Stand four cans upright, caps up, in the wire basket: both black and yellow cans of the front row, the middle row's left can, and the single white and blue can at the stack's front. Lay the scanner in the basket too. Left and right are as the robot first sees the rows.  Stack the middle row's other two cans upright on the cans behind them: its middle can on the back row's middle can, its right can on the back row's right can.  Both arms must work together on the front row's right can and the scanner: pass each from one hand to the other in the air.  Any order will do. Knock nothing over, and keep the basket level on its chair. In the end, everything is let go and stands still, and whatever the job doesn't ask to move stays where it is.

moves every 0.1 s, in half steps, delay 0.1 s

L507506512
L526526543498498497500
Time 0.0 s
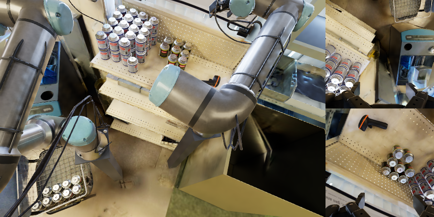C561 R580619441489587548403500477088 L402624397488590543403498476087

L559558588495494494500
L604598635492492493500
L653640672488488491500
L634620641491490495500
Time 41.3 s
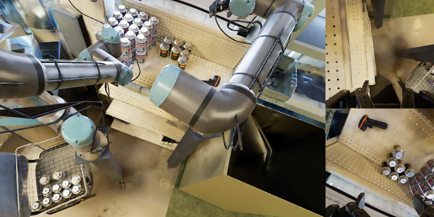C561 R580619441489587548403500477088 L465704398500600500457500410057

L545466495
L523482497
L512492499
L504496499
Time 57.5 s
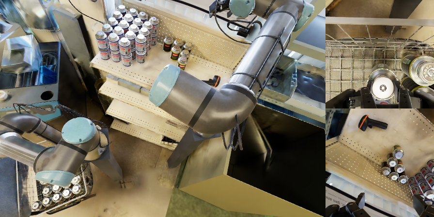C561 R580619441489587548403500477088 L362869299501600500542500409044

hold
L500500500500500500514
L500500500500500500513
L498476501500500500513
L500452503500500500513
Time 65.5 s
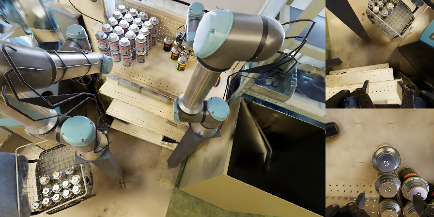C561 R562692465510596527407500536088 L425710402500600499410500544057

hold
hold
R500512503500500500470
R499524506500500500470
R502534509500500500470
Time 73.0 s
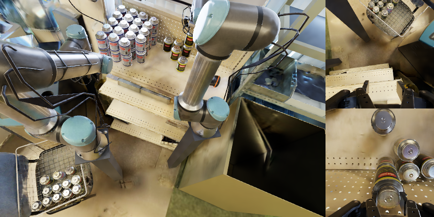C561 R568677486510596527407500536043 L425710402500600499410500544057

R502506499500500500513
R500504500500500500513
R500502500500500500513
R499480498500500500511
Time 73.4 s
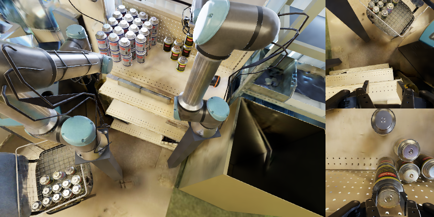C561 R568677487510596528407500536057 L425710402500600499410500544057

R500458497
R495430484
R489406470
R491422472
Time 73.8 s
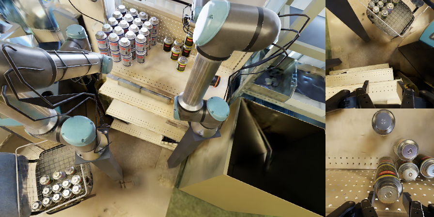C561 R568673486510596527407500536056 L425710402500600499410500544057

R490444477
R493466485
R497482492
R496490495
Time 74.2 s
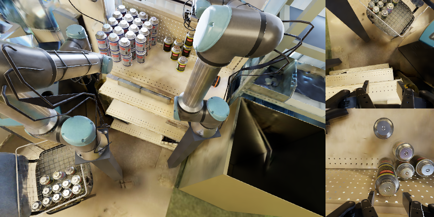C561 R567666483510596527407500536056 L425710402500600499410500544057

R498494497
R499496498
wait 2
R472534494
R415610473
R360682442
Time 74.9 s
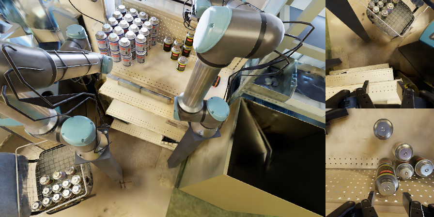C561 R566666483510596528407500536056 L425710402500600499410500544057

R373670442
R378662433
R419610449
R450572463
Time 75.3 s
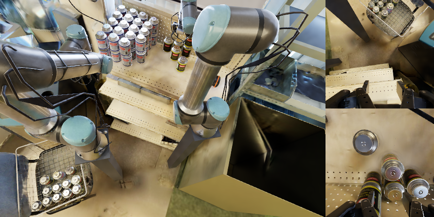C561 R551685477510595528407499536056 L425710402500600499410500544057

R473542478
R487524487
R494514492
R498510494
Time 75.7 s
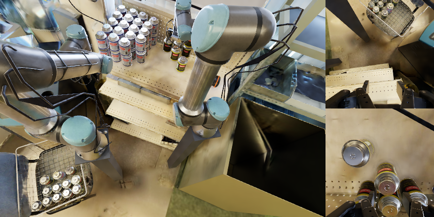C561 R547691474510595528407499536056 L425710402500600499410500544057

R499508496
R500506497
R500506497
R500506497
R500506497
R500506497
R500506497
R499504498
hold
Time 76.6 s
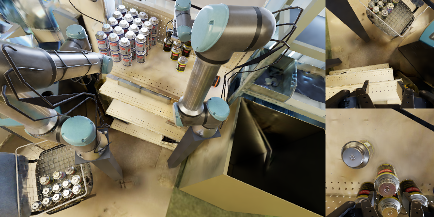C561 R547692473510596528407500536056 L425710402500600499410500544057

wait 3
R501510504
R502522506
R505534509
R505542509
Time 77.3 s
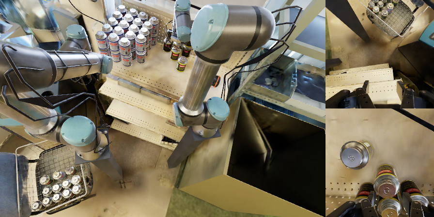C561 R546693474510596527407500536056 L425710402500600499410500544057

R506546511
R505538509
R505536509
R505534509
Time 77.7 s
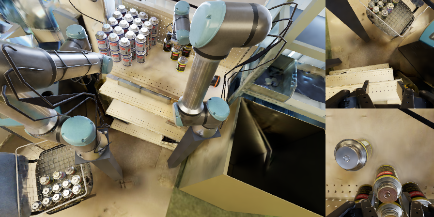C561 R547698475510596527407500536056 L425710402500600499410500544057

R503526508
R504520505
R502512503
R502506503
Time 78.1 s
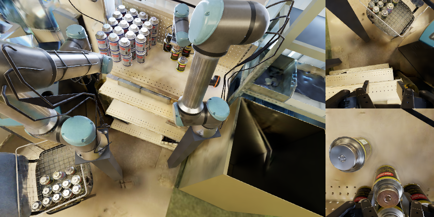C561 R547701476510596527407500536056 L425710402500600499410500544057

R501504502500500500493
R501502502500500500493
R501500502500500500465
R501500502500500500465
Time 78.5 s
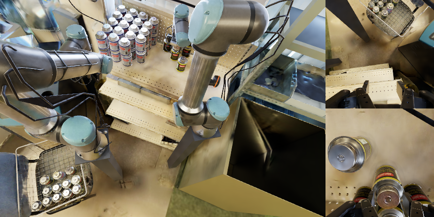C561 R547702476510596527407500536053 L425710402500600499410500544057

R501500502500500500470
R501500502500500500472
R501478502500500500477
R501456502500500500477
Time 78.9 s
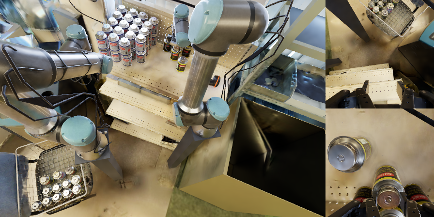C561 R547702476510596527407500536044 L425710402500600499410500544057

R501416502500500500477
R501378504
R501358502
R501348502
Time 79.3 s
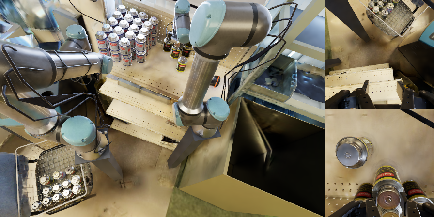C561 R547694476511596527407500536044 L425710402500600499410500544057

R500358500
R500370500
R509382534
R517390570
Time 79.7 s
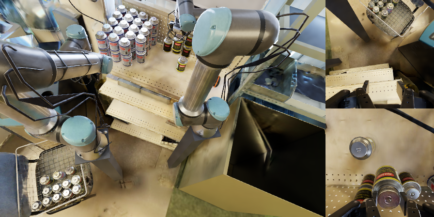C561 R547676476511596527407500536044 L425710402500600499410500544057

R525394603
R531398623
R525424600
R519448572
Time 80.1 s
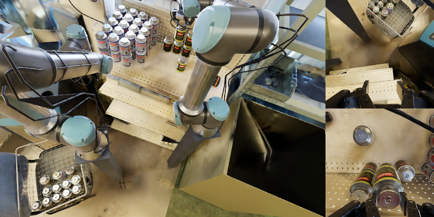C561 R550666486511596527407500536044 L425710402500600499410500544057

R512468541
R506482521
R503490510
R502494506
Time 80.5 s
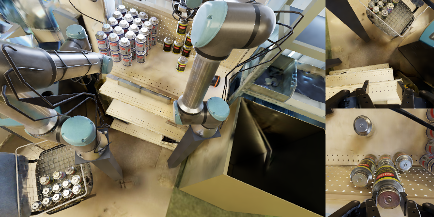C561 R551661493510596527407500536044 L425710402500600499410500544057

R501494504
R501496502
hold
hold
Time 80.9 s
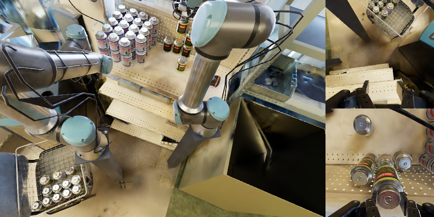C561 R552660493510596527407500536044 L425710402500600499410500544057

hold
R499510498
R499522498
R499526498
R499538498
R499542498
R499546498
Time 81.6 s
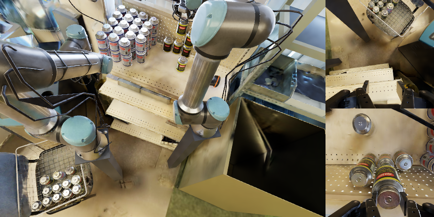C561 R552664493510596528407500536044 L425710402500600499410500544057

R499550498
R499552498
R499552498
R499554498
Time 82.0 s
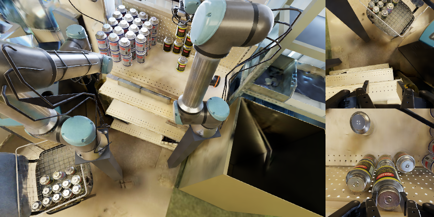C561 R552669493510596528407500536044 L425710402500600499410500544057

R500546497
R500544497
R500540497
R499532498
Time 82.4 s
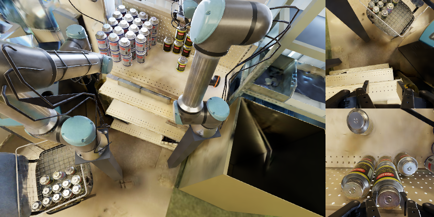C561 R552674493510596528407500536044 L425710402500600499410500544057

R499524498
R499518498
R499512498
R499508498500500500514
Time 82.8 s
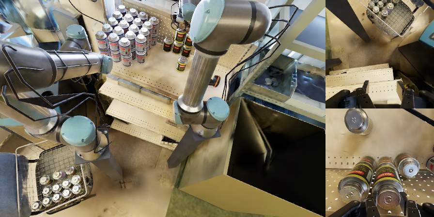C561 R552677493510596528407500536044 L425710402500600499410500544057

R499506498500500500512
R499504498500500500512
R500504497499500498512
R500482497499500498511
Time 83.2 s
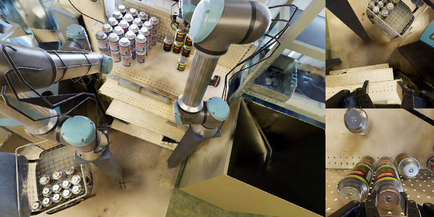C561 R552677494510595528407500536057 L425710402500600499410500544057

R499460496
R506428462490496503520
R514400428482494506520
R521384394475490510520
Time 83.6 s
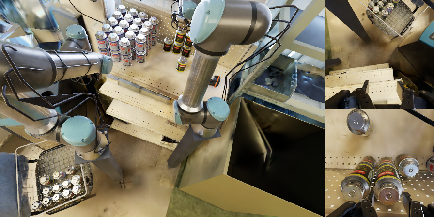C561 R552672491510596525406501535056 L425710402500600499410500544057

R527374372470488511520
R521402394476490509510
R515430425485492507500
R508460455491496505500
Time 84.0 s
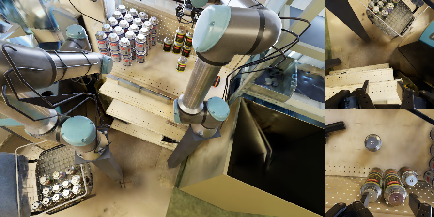C561 R555659478505599515405500531075 L425710402500600499410500544057

R504478476
R501488489
R501492494
R500496497
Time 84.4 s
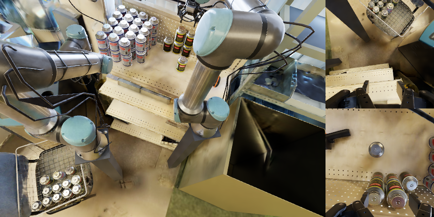C561 R555657475504599513405500530075 L425710402500600499410500544057

hold
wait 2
R514506499
R554528491499500498500
R610560475494500499500
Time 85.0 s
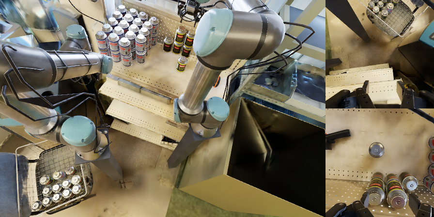C561 R556657475504599513405500530075 L425710402500600499410500544057

R671600449490500497500
R721634415487500500500
R684614424489500499500
R698632392488500501500
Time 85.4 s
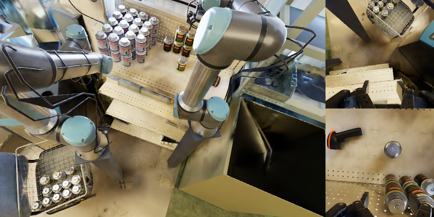C561 R577669469505599509405502530075 L425710402500600499410500544057

R700644363487500503500
R656618382490500503500
R655630357488500504500
R637632341489500506500
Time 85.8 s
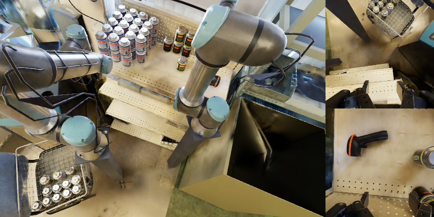C561 R597682457504600505405502530075 L425710402500600499410500544057

R624634331491500507500
R600624337493500508500
R570598369495500507500
R541566409
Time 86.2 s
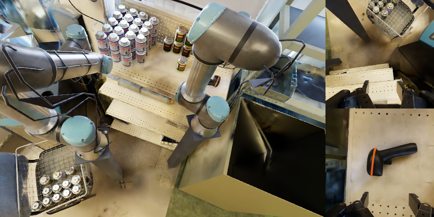C561 R613697438501600501405501530075 L425710402500600499410500544057

R521540445
R509522473
R503512485
R501506492
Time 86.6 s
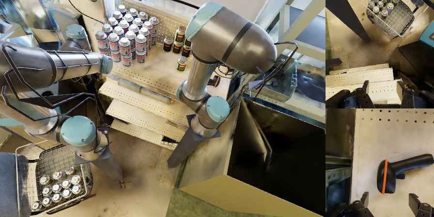C561 R616703430500600500405500530075 L425710402500600499410500544057

R499504496
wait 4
R497506500
R498508501500498500500
R498520501
